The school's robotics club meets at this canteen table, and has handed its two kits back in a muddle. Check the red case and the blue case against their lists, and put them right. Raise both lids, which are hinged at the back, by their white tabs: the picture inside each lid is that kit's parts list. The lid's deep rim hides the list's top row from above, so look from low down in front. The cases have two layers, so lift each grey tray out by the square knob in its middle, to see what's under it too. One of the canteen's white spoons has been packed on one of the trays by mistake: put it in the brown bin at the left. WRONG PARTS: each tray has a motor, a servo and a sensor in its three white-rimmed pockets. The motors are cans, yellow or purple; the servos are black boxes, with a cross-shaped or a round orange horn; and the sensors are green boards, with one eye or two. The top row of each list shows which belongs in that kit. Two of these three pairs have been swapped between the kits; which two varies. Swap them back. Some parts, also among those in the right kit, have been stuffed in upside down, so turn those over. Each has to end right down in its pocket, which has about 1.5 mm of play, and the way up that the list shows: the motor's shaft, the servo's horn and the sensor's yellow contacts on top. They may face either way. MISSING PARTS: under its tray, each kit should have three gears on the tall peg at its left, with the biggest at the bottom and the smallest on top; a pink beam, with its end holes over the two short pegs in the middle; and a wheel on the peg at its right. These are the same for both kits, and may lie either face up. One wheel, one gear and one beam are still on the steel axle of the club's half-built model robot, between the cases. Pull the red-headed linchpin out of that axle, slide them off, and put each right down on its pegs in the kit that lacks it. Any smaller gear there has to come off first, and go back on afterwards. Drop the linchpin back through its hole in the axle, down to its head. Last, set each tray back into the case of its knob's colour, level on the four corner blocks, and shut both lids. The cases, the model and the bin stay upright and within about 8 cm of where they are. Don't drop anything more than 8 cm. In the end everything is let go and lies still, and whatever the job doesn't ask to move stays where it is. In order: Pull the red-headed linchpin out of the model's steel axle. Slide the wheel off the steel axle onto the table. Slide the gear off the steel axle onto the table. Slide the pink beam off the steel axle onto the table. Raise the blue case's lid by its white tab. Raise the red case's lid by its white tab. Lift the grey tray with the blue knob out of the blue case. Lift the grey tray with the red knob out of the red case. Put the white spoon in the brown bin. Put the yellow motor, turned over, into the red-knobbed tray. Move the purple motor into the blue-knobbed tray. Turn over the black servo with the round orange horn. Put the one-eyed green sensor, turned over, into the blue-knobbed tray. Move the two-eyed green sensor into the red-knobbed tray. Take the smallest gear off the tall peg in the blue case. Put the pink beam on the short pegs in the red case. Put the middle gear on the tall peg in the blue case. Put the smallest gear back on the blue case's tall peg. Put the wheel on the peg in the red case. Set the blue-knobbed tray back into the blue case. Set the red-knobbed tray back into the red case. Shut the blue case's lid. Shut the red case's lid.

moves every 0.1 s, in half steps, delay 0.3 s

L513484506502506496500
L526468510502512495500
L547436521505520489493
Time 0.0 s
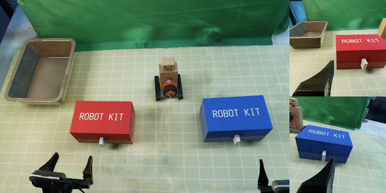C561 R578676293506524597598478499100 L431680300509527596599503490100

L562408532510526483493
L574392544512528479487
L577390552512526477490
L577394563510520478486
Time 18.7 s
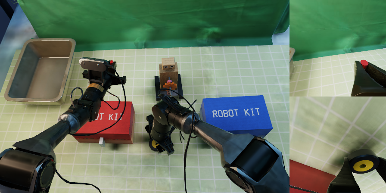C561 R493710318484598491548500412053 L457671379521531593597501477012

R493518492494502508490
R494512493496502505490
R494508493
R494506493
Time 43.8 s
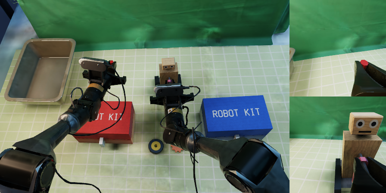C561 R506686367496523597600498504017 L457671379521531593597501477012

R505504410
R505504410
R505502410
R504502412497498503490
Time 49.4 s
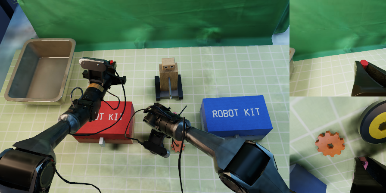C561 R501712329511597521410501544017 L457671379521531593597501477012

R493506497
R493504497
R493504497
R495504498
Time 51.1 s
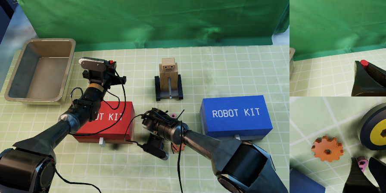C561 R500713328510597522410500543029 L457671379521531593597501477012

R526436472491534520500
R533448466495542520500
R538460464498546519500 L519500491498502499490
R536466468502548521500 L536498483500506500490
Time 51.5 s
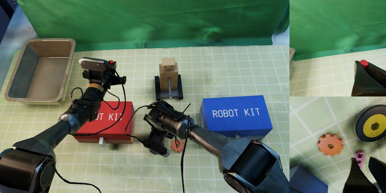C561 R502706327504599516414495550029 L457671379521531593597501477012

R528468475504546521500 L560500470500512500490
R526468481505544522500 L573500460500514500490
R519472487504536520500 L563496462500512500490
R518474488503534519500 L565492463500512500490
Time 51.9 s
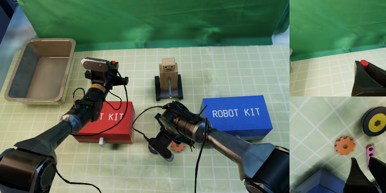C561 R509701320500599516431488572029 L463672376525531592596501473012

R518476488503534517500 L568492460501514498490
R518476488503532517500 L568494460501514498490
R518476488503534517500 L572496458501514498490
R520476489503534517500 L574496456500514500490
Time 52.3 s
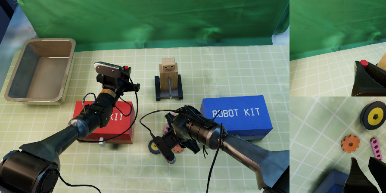C561 R513699317496598518447483583029 L475672370533531589594501465012

R520478489503534517500 L571496459501514498490
R520478489505534518500 L571494459501514498490
R522478490504534520500 L573494458501514498490
R520478494505534518500 L571496459500514500490
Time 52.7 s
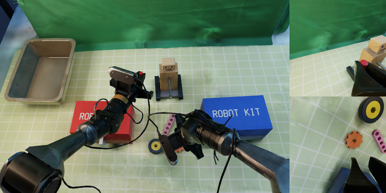C561 R517697315493598520463478590029 L487672364540531586590501457012

R523478493505536518500 L573498460500514500490
R524478491504540520500 L577498460501514498490
R520482494503532517500 L562498469501512498490
R524482495505534518500 L542514479500506500490
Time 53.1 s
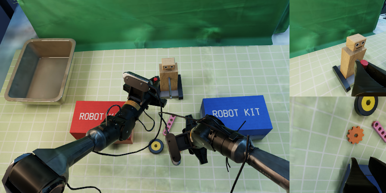C561 R521695312490597524482475595029 L499672357548531582586501449012

R527482494504540520500 L525528487
R531480494505546522500 L514524493
R533480495505548522500 L506514496
R534482498508548521500 L502510496
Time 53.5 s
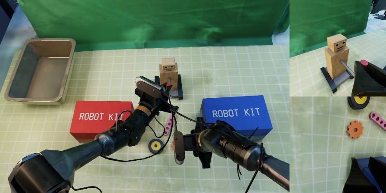C561 R525694311487596527500473596029 L506673354551531580584501446012

R536484498508548521500 L502510496
R537486501508548521500 L502510496
R536486503508548521500 L502510496
R536486503508548521500 L500508496
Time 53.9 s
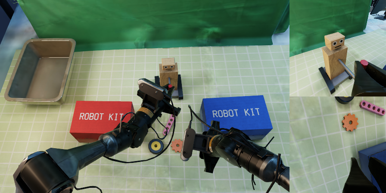C561 R530693309486594532528473592029 L506674354551530581584501446012

R536488503508548521500 L499506497
R537490506508546521505
R536492507508546521500
R536492507508546521500
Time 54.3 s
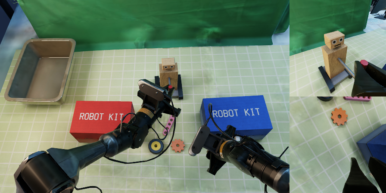C561 R538693308487591539557475578030 L506675353551531580584501446012

R537494510508548521500
R537494510508548521500
R536496512508548521500
R536496512509546519500
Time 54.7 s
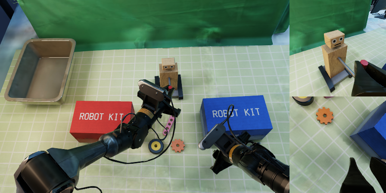C561 R544693308489589544578480559034 L506675353551531580584501446012

R538498513509546519500
R537500514509546519500
R535500516509542519500
R525496513507532514500
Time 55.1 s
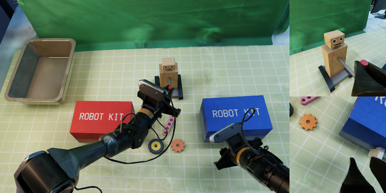C561 R551695309493587549592487536034 L506675353551531580584501446012

R520496513506526511500
R517496512506522511500
R517500512507520510500
R517500512505518509500
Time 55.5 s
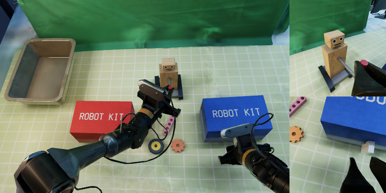C561 R555696310497586551598492519034 L506675353551531580584501446012

R512498512504514506500
R511500509504512506500
R513504510502514505500
R511504509502512505500
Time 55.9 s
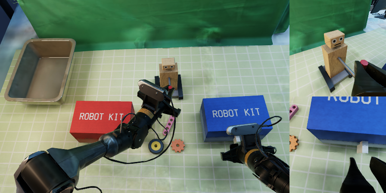C561 R558696311498585553600497508034 L506675353551531580584501446011

R506502507501506503500
R502500505
R502500505
R503500503
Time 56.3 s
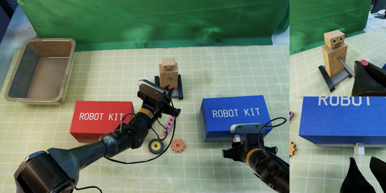C561 R559697312499584554600500502034 L506675353551531580584501446011

R503498503
hold
hold
hold
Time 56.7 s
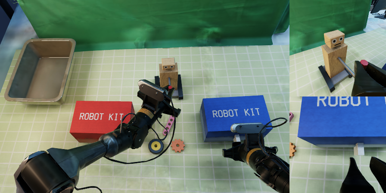C561 R559697312499584554600500502034 L506675353551531580584501446011

hold
L503504499
L505508498
L505506498
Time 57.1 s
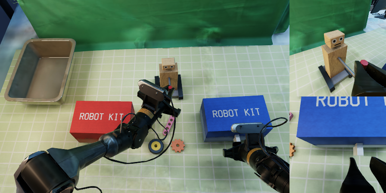C561 R559697312499584554600500502034 L506675353551531580584501446011

L503504499
hold
hold
hold
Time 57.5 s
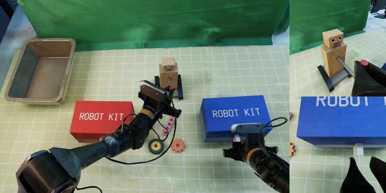C561 R559697312499584554600499503034 L507676353551531580584501446011

L498502499
L496506500
L496504500
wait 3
L499488502
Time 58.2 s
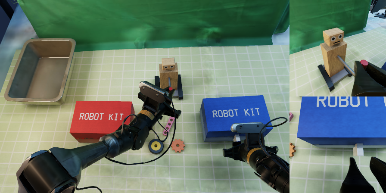C561 R559697312499584554600499503034 L507677353551531580584502446011

L498478504
L498484504
L500490504499502497490
L501490503
L501488503
L501488503
L501490503
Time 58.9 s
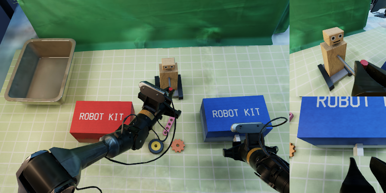C561 R559697312499584554600500503034 L507677353551531580584501446011

L501490503
L502490501
L502490501
L500492500
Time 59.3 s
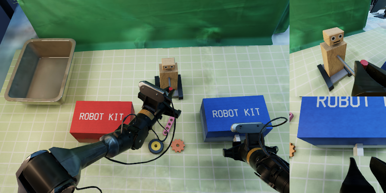C561 R559697312499584554600500503034 L507677353551531580584500446011

L500492500
L500494500
L500496500
hold
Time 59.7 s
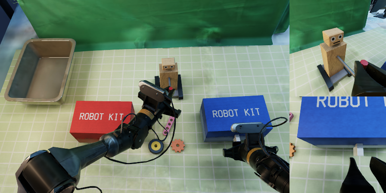C561 R559697312499584554600500503034 L507676353552531580584500446011

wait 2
L500504500
L500506500
L500508500
L500510500
L499510502
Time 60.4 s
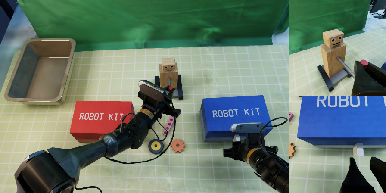C561 R559697312499584554600500503034 L507676353552531580584500445011

L499512502
L499514502
L499516502
L499518502
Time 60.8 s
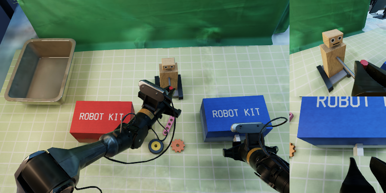C561 R559697312499584554600500503034 L507675353552531579584500445011

L499520502
L497518501
L498518499
L498518499
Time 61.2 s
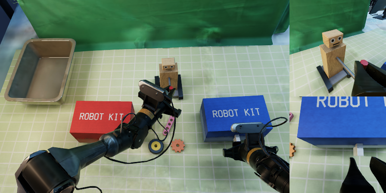C561 R559697312499584554600500503034 L507676353552530580584500445011

L498518499
L498514499
L498510499
L500504500
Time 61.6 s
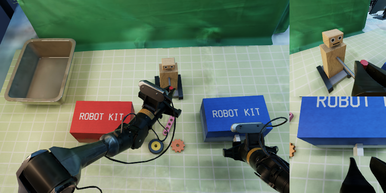C561 R559697312499584554600500503034 L507677353552531580584500445011

hold
hold
hold
L500506500
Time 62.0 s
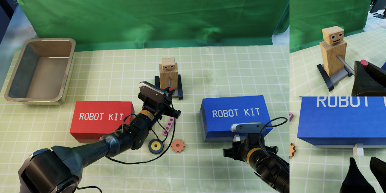C561 R559697312499584554600500503034 L507678353552531580584500446011

L500514500
L500522500
L500528500
L500518500
L500508500
L500500500500500500514
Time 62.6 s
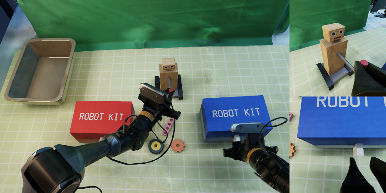C561 R559697312499584554600500503034 L507681353551531580584500446011

L502498501500500500514
L502500501500500500510
hold
hold
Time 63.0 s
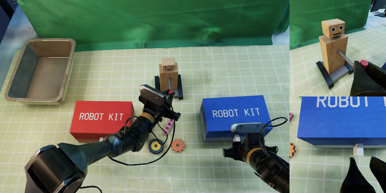C561 R559697312499584554600500503034 L507682353552531580584500446023

hold
L492492483
L482486466
L465484447496502498500
L455480434493504497500
L455482434490504498500
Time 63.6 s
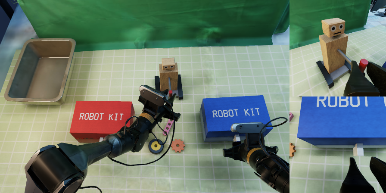C561 R559697312499584554600500503034 L505683351551532580584500446024

L454486431486504498500
L453492429481506498500
L450496425479506497500
L448496424480504495500
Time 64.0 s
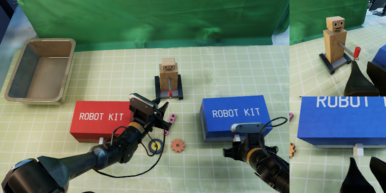C561 R559697312499584554600500503034 L498679341553534578583497445024

L446494425480502495500
L445492427480502495500
L440494429481498498506
L436498432480494500506
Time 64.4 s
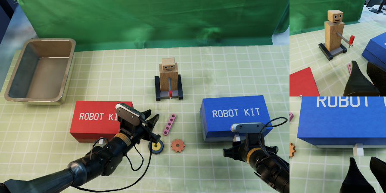C561 R559697312499584554600500503034 L489677328556541572582488443024

L433500435480492500500
L425514447474486504500
L421530456472480509500
L438532468474482508500
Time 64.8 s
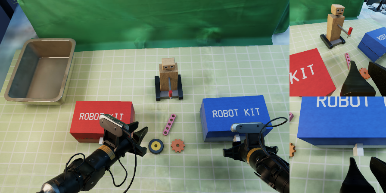C561 R559697312499584554600500503034 L480675318555545570583482446029

L440542478475478513500
L436548482472474518500
L429558488472470525505
L424562493470468528505
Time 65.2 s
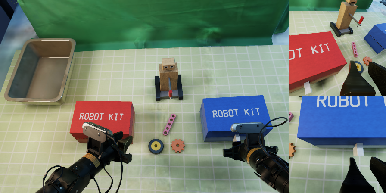C561 R559697312499584554600500503034 L469679313547556568588478457029

L446540498482478520500
L452536498483480519500
L456534500481480518500
L455534502483480519500
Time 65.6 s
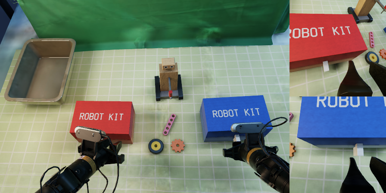C561 R559697312499584554600500503034 L459687312530570565595484474034

L458528501484482517500
L464524502486484516500
L469520501489486515500
L472516503491488511500
